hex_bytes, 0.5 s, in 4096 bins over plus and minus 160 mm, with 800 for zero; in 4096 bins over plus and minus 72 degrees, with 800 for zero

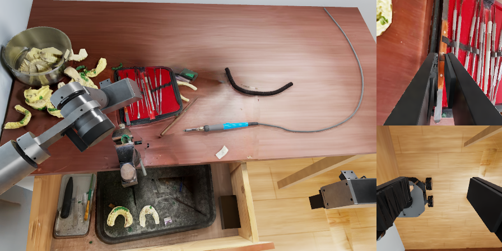R 390 567 80, 0 100 1, 100 0 5, 72. L -129 599 342, 9 88 47, 90 -27 33, 8. Camera 623, 8 90 42, 100 -9 0

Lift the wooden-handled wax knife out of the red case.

8008008008008008000038EF89760D8027FC800F3F
